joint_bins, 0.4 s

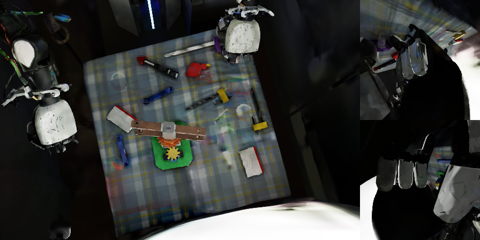R joints -14 -38 45 -57 -34 -27, 424 -334 130, -8 -1 -100, -98 -16 8, 35, tips 38 106 73, 40 46 78, 22 77 8, 37 76 -6, 51 75 -20. L joints 62 -40 25 -61 -42 93, 256 175 16, -17 -67 -72, 97 3 -25, 25, tips 45 -94 67, 42 -42 69, 27 -70 9, 41 -69 -5, 55 -66 -17. Camera 666 -52 1104, -19 5 -98, 23 97 0

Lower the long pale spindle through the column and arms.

128 128 128 128 128 128 114 128 128 128 128 128 128 128 128 128 128 128 128 128 128 128 128 127 128 128 127 129 29 128 132 127 128 126 127 128 128 128 128 128 128 128 128 128
